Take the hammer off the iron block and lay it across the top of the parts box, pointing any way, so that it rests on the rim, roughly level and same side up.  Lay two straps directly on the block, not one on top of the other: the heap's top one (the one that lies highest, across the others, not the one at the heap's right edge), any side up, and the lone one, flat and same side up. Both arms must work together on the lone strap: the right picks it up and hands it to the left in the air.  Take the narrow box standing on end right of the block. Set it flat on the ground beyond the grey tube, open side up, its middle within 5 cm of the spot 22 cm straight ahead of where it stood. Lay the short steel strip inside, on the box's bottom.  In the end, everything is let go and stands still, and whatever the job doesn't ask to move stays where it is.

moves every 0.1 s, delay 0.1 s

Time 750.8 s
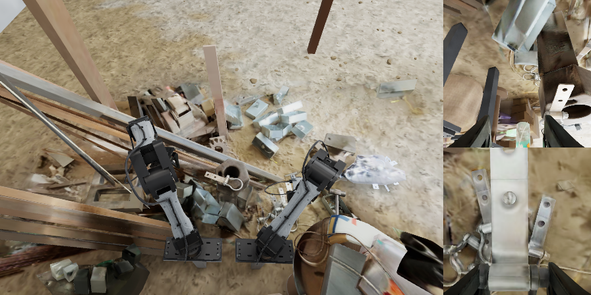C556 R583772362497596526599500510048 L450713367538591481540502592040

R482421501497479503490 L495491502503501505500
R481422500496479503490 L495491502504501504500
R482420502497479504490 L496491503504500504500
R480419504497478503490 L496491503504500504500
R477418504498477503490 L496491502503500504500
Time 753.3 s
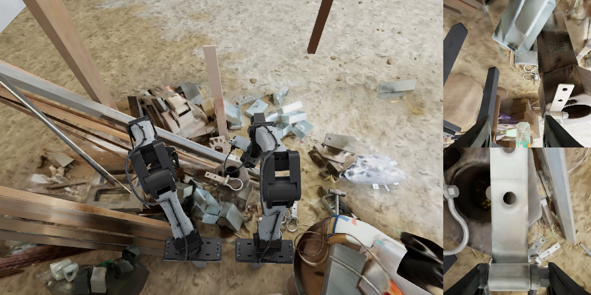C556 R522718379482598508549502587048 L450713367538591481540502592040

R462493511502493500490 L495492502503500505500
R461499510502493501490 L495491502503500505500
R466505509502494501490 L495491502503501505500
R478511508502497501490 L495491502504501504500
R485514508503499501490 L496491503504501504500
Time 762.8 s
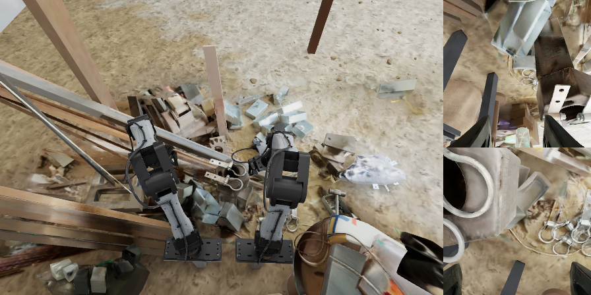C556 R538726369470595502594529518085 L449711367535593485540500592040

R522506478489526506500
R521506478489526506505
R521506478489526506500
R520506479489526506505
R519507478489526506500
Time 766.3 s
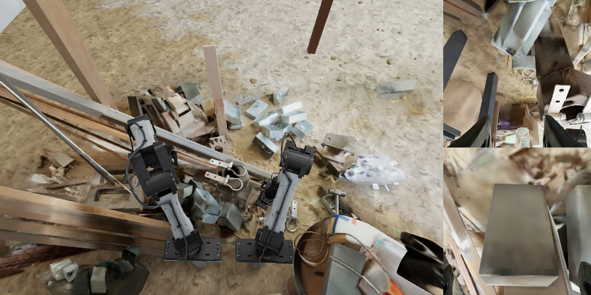C556 R539783366458588523455502411095 L449711367535593485540500592040

R492514499499503500500
R492513496498502500500
R493512495498502500500
R491514494497502500500
R490514493497501500500
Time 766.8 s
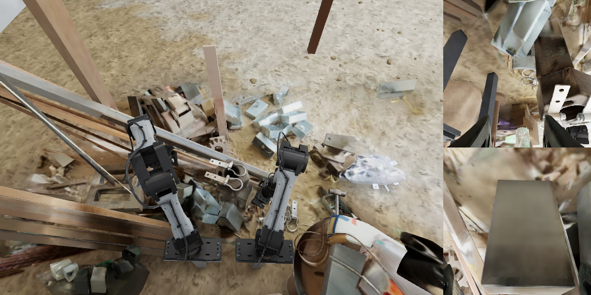C556 R537786369459588525453503412095 L449711367535593485540500592040

R491514493497501500500
R492514493497501500500
R495512492497501499500
R496510490497501499500
R497509489497501499500
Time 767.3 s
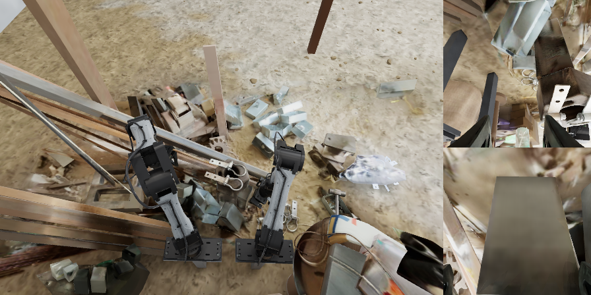C556 R535787371458587525453503412095 L449711367535593485540500592040

R498509488497501499500
R498509487497500499500
R498509487496500499500
R497509486496500499500
R497509486496500499500
R497509486496500499500
R498509486496500499500
R498509486496500499500
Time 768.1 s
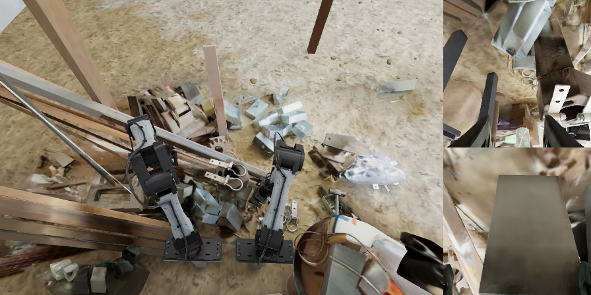C556 R535787371459587526452504412095 L449711367535593485540500592040

R498508487496500499500
R499507488497500499500
R499507488497500499500
R499507489497500499500
R499507488497500499500
R499506489497500499500
R499506489497500499500
R499506489497500499500
R499506489497500499500
R499506489497500499500
R499506490
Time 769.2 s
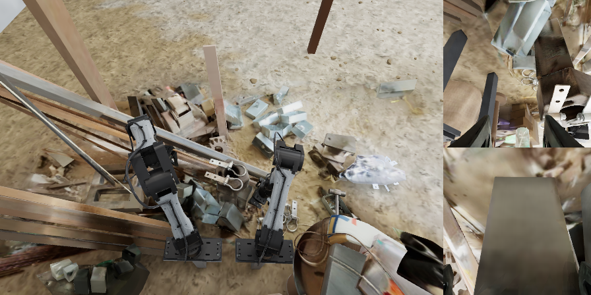C556 R534788369458588525452502412095 L449711367535593485540500592040

R499504493
R500502497
hold
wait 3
R495500501500501500500
R489500502500502499500
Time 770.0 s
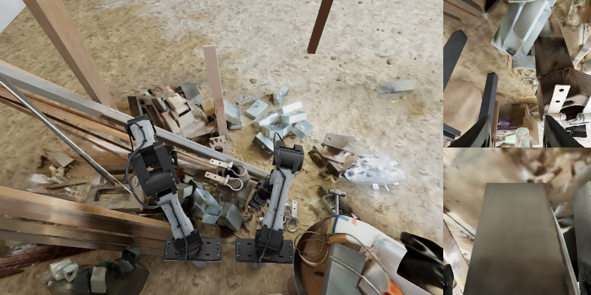C556 R533789368459588523452501412095 L449711367535593485540500592040

R485500505
R486500507
R490499510
R493499509
R492499509
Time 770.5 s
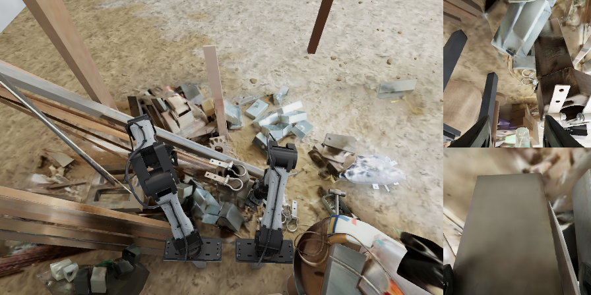C556 R529790369461589523452501413095 L449711367535593485540500592040

R492499509
R491499510
R490499509
R492499507
R495499505
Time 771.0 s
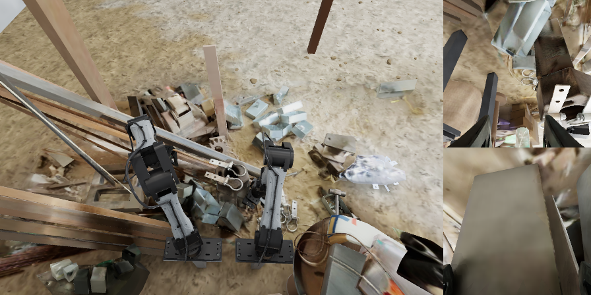C556 R526790371461589523451502413095 L449711367535593485540500592040

R497499504
R498499504
R498499504
R498499504
R498499504
R498499504
R498499503
R498499502
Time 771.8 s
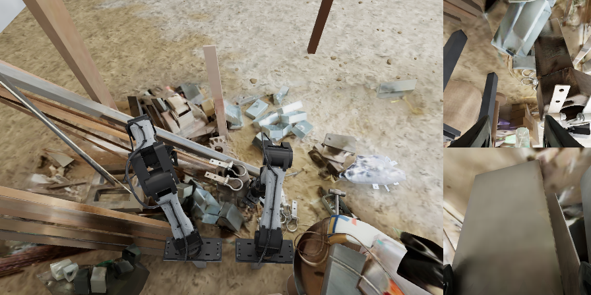C556 R526790372461589524451502413095 L449711367535593485540500592040

R497499500
R497499500
R497499500
R498499500
R498499500
R498499500
R498499500
R498499500
R498499500
R503499499500497502500
R509499498500494502500
R509499498500494501500
R511500496499492501500
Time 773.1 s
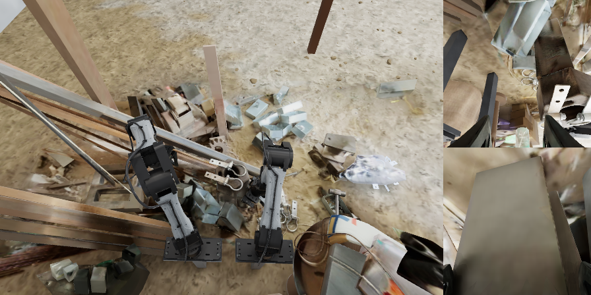C556 R527789373460588523453502412095 L449711367535593485540500592040

R511500494499490500500
R508501493498491500500
R509501492498491500500
R508502492498490500500
R509502494498489500500
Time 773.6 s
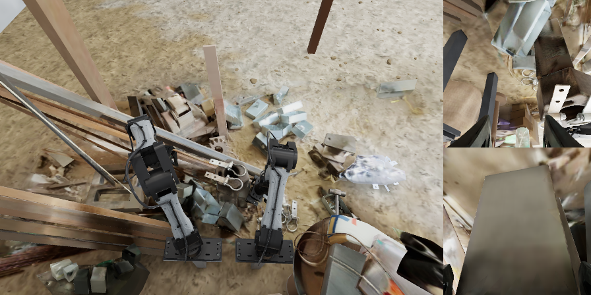C556 R530789373457588520462502408095 L449711367535593485540500592040

R510502494498488499500
R510501493498488499500
R509501492497488499500
R507502490497492500500
R505502490497495500500
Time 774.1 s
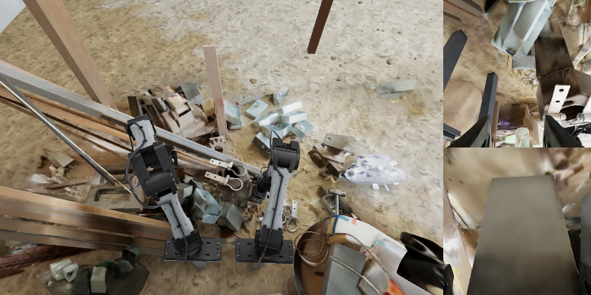C556 R533789374455588515474503403095 L449711367535593485540500592040

R504501491498497500500
R503501492
R504501494
R504501494
R504501494
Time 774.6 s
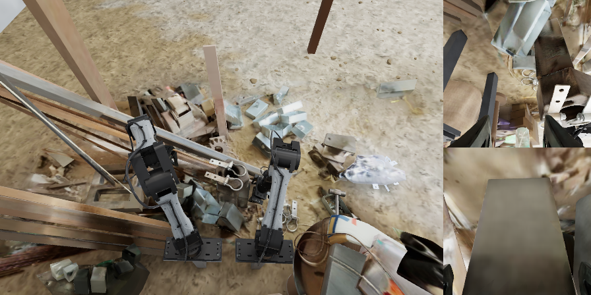C556 R533789373455588513476503403095 L449711367535593485540500592040

R504501494
R504501495
R504501494
R503501495
R502501496
R502501496
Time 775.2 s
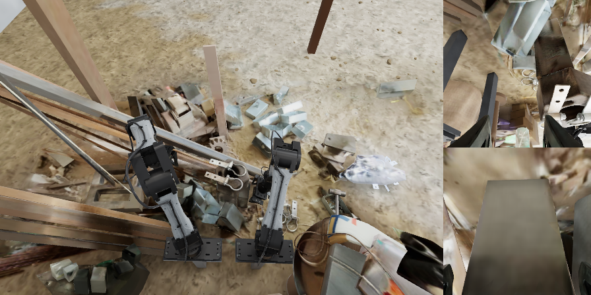C556 R533789373455588513476502403095 L449711367535593485540500592040

R502501496
R502501496
R502501496
R502501496
R502501497
R501500498
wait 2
R501500500
R502500501499499499500
R502500502499498499500
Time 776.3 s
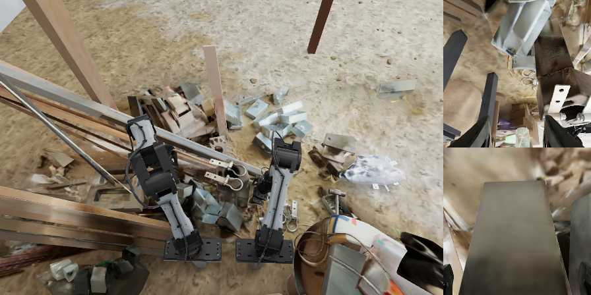C556 R533789372455588512477501403095 L449711367535593485540500592040

R501500504500497499500
R497501503
R492501502
R487501502
R484501503
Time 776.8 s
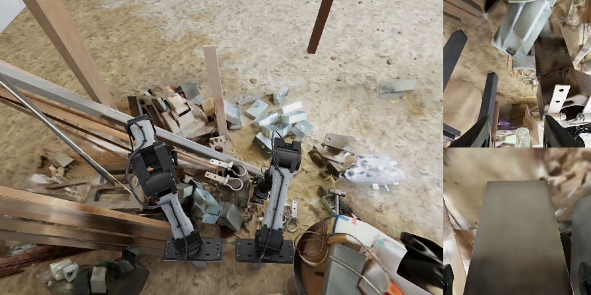C556 R533789373454588511479501402095 L449711367535593485540500592040

R484501504
R489501504
R492501503
R493501503
R491501503
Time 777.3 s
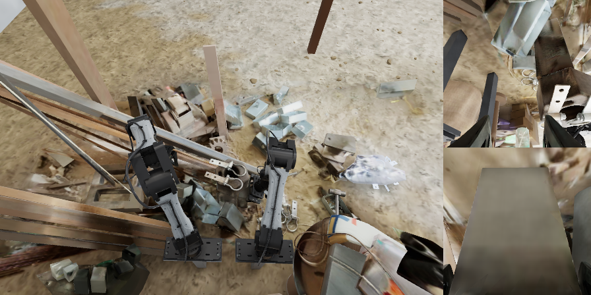C556 R528789374454588510480500402095 L449711367535593485540500592040

R489501504
R490501503
R493501502
R497500502
R499500503
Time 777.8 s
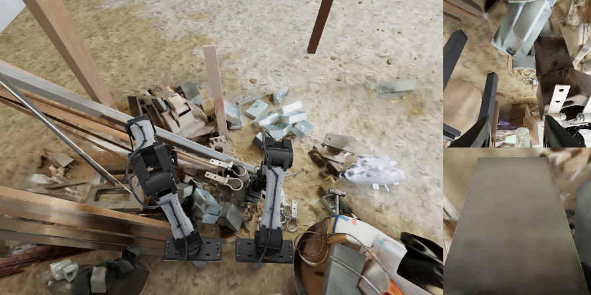C556 R525789374454588510480500402095 L449711367535593485540500592040

R499500503
R499500503
R499500503
R499500503
R499500503
R499500502
hold
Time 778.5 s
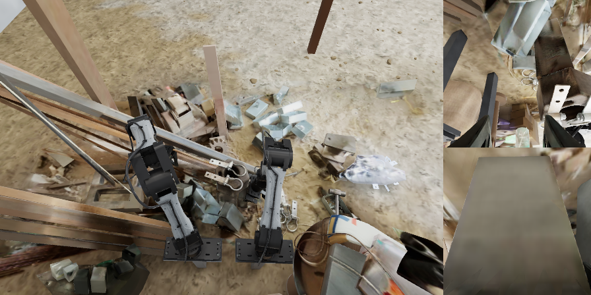C556 R525789374454588510479501402095 L449711367535593485540500592040

hold
R501500502
R501500502
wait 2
R501500501500500500495
R501500501500500500495
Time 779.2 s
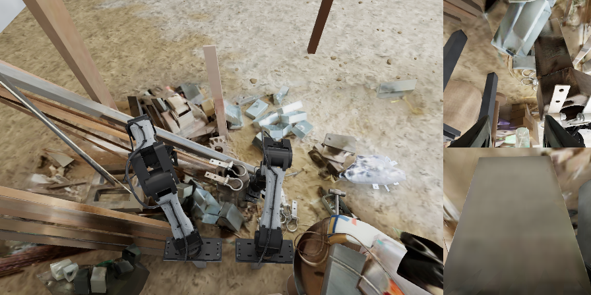C556 R525790375455589511479501402093 L449711367535593485540500592040

R501499501500500500494
R501499501500500500494
R501499501500500500494
R500500501500500500494
R500500501500500500494
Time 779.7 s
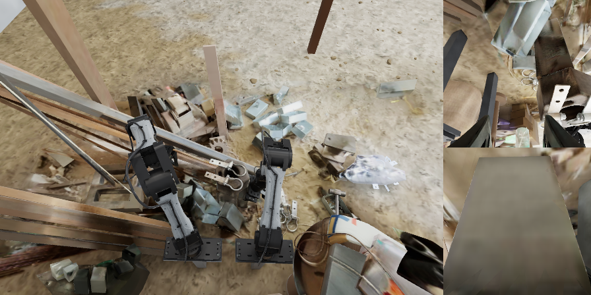C556 R525790375455589511479501402084 L449711367535593485540500592040

R500500501500500500494
R500499501500500500495
R501499501500500500495
R500500501500500500507
R500499501
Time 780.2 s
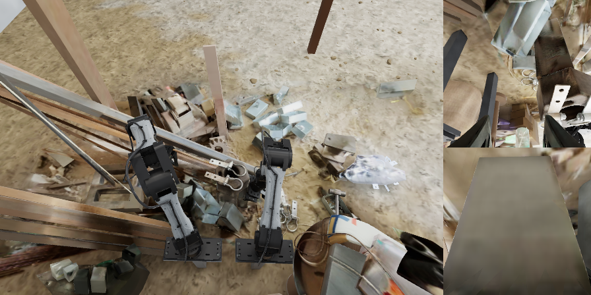C556 R525790375455589511479501402084 L449711367535593485540500592040

hold
hold
R503490500501500503509
R506480499501499506500
R510472499502496511500
R513464500502493516500
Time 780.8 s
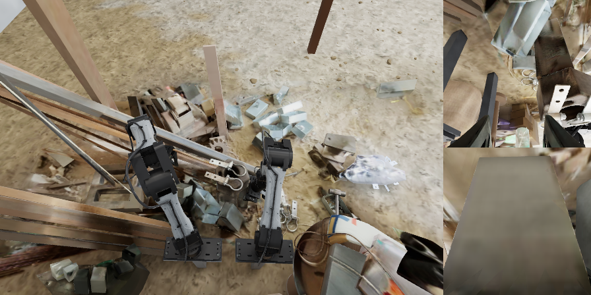C556 R527788372452587508479498402084 L449711367535593485540500592040

R513467507504489519500
R510472511506486521500
R507478510506484522500
R503486499502484523500
R502504488498486523500
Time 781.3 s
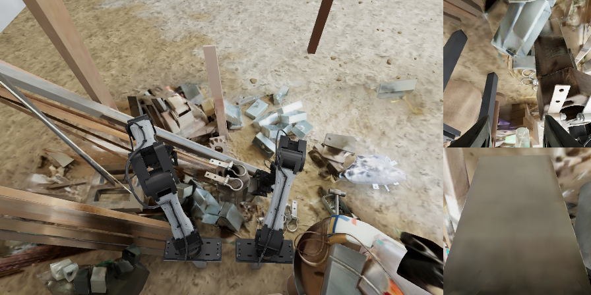C556 R537784380438578507493504400084 L449711367535593485540500592040

R503515484496489522500
R499510485497492518500
R507506487498496512500
R516508488498497505500
R518511489497498503500
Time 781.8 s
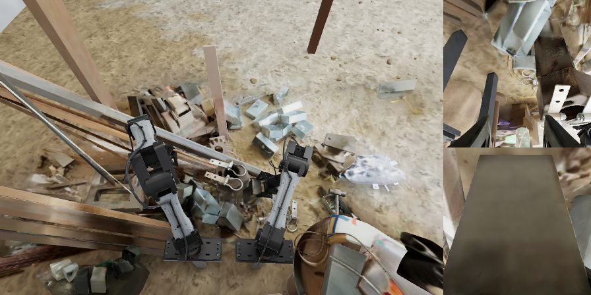C556 R541790379428570502499502400084 L449711367535593485540500592040

R527518489498498497500
R533525489499497491500
R525523489499496491500
R521525489499496486500
R516526489499496483500
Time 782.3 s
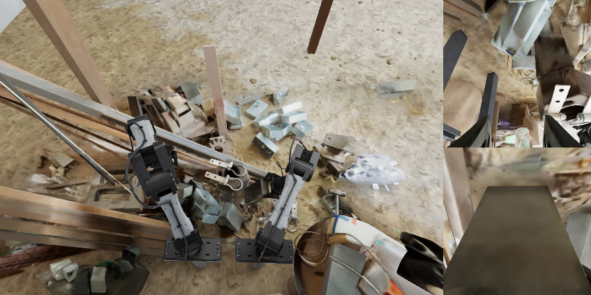C556 R552795379434575504497503400085 L449711367535593485540500592040

R515528489498497480500
R515528490498497478500
R508527491498497477500
R502523494498498477500
R497519499499499477500
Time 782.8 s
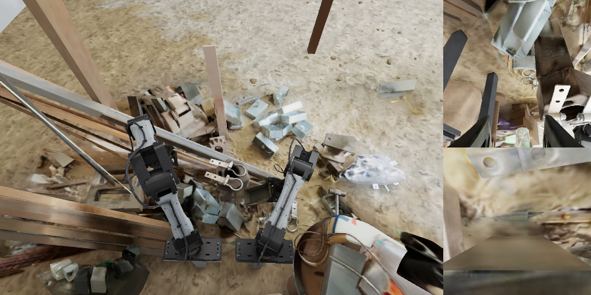C556 R554805374453588500501500400084 L449711367535593485540500592040

R497514506501500477500
R500511512504501477500
R503509514505502479500
R507504515505503483500
R509502516505503485500
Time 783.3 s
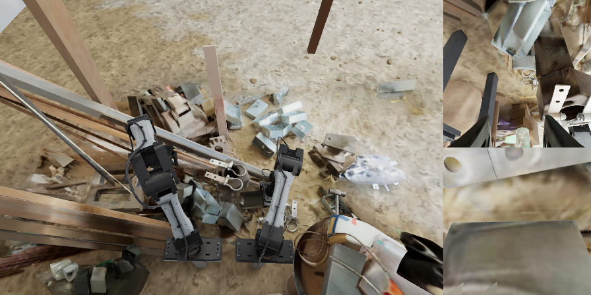C556 R550812372476597497503497400084 L449711367535593485540500592040

R509502515504503487500
R508503515504502487500
R507504514504502488500
R506505511505502488500
R505507510505502488500
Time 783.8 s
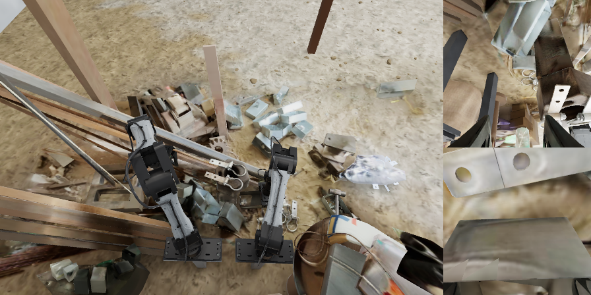C556 R550813373488599496502496400084 L449711367535593485540500592040

R505507509505502491500
R505505509504501494500
R504505509504501496500
R504505509504501497500
R504505509504501497500
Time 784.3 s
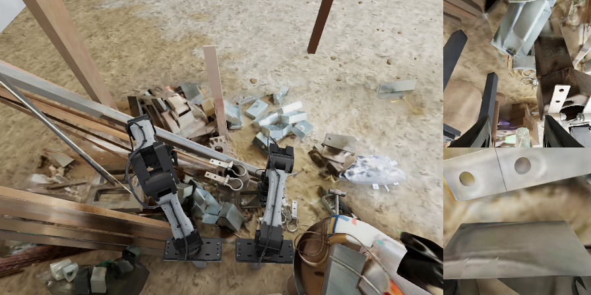C556 R551814373493600496502496400084 L449711367535593485540500592040

R504504509505501497500
R504504509504501497500
R504504509504501498500
R504504509504501498500
R504504509504501498500
R504504509504501498500
R504504509505501498500
R504504509505501498500
R504504509504500498515
R504504508504500498515
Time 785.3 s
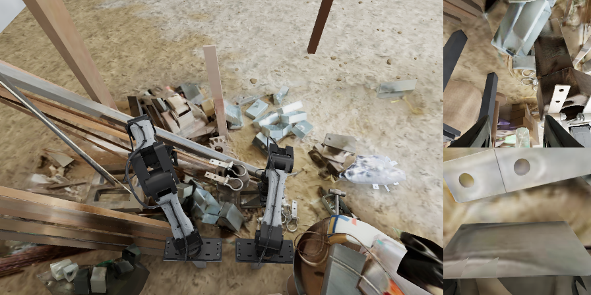C556 R551815375495600499501499400094 L449711367535593485540500592040

R503502506503500498509
R502499502
hold
hold
hold
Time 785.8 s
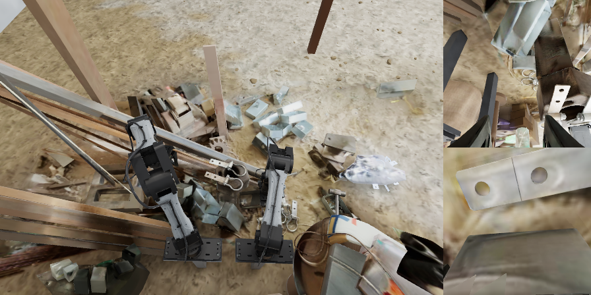C556 R552815376496600500501500400098 L449711367535593485540500592040

hold
hold
hold
hold
hold
hold
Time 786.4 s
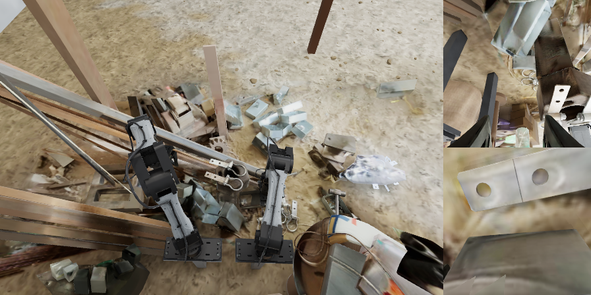C556 R552816376496600501501501400098 L449711367535593485540500592040

R500488500
R500477500
R500463500500497500500
R502451507503494499500
R504460507505487497490
R505474502505480495490
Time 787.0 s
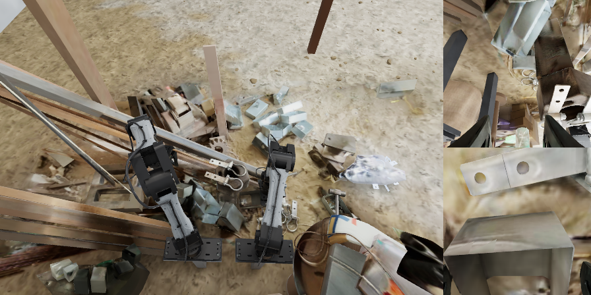C556 R552804375497600502504502400094 L449711367535593485540500592040

R505488496505475494486
R504493493505473494492
R506490499507471494488
R508487508510471493492
R509485513512471493487
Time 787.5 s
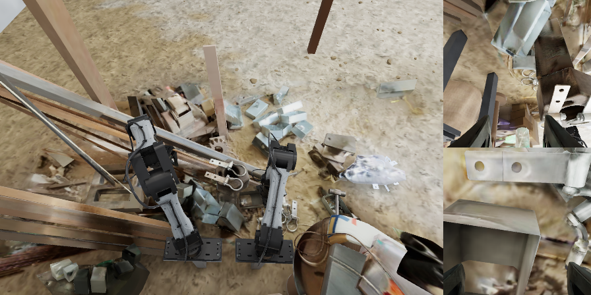C556 R552802368502600505536504407072 L449711367535593485540500592040

R510486512512471493491
R510487510511471493487
R509488509511470493492
R510487510511471492488
R511487511511471492492
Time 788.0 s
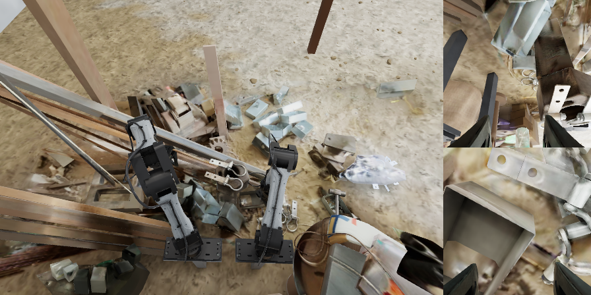C556 R553800365505599512563507423055 L449711367535593485540500592040

R511486512512471492488
R510487512512471493492
R509488513512471493491
R507490516512470494495
R505493519513470494495
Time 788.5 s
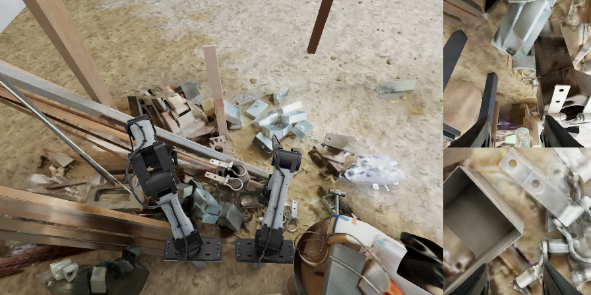C556 R556798363508597522585505447039 L449711367535593485540500592040

R503496518512469495500
R501501516511470495500
R498505512509471496500
R496506508507477498500
R496506509507478498500
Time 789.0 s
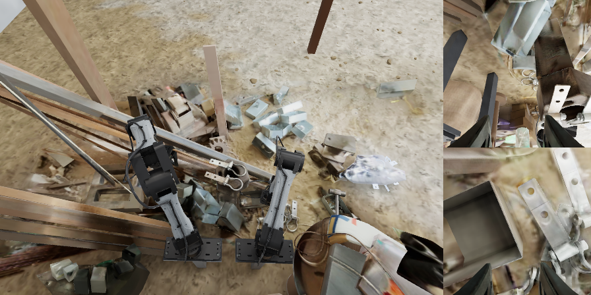C556 R557799367506594533598501479037 L449711367535593485540500592040

R498505512508478498500
R498505511507480498500
R497504509506483499500
R497502507505488500500
R497501506504491501500
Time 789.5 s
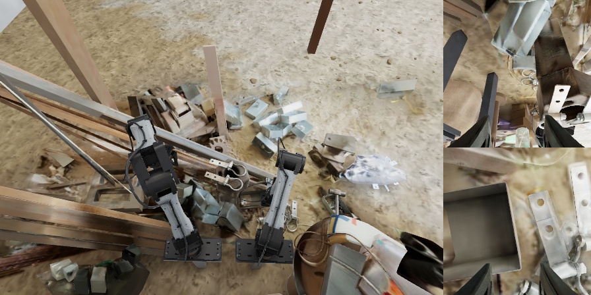C556 R557800369504593537600498496037 L449711367535593485540500592040

R497501505504494502500
R497501504503496503500
R497501504503497503500
R497501503503498503500
R497501503503498503500
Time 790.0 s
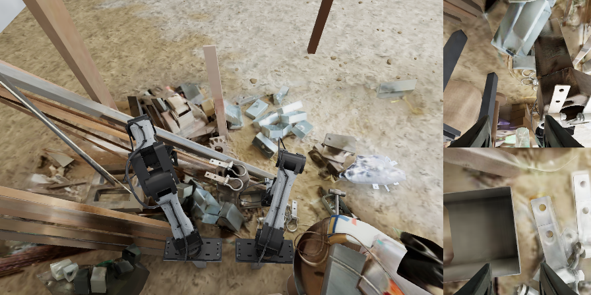C556 R557800369503592539600497500037 L449711367535593485540500592040

R497501503502498503500
R497501502502498503500
R497501502502498503500
R497501502502498503500
R497501502502498503500
R497501502502498503500
R497501502502498503500
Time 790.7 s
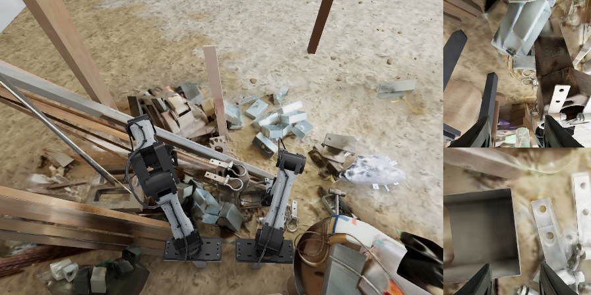C556 R557800370502592539600498500037 L449711367535593485540500592040

R498501502
hold
hold
hold
hold
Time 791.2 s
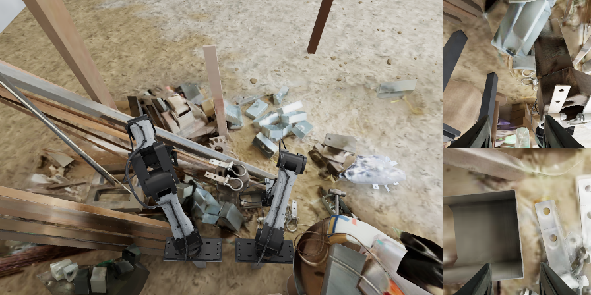C556 R556800370500592540600499501037 L449711367535593485540500592040

hold
R501508504500497500500
R502516508500494500500
R502522510500493500500
R499522506498494500500
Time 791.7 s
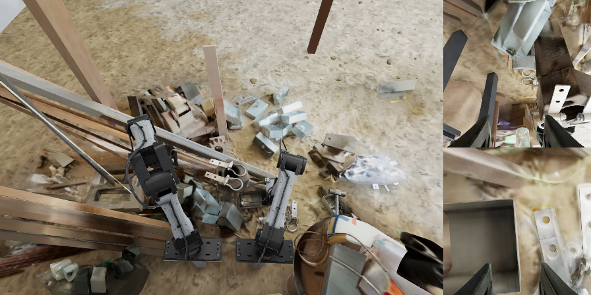C556 R558804374499590543600499505037 L449711367535593485540500592040

R497519502497495500500
R496512498497496501500
R495511498497497501500
R495510498497498501500
R495511499497499501500
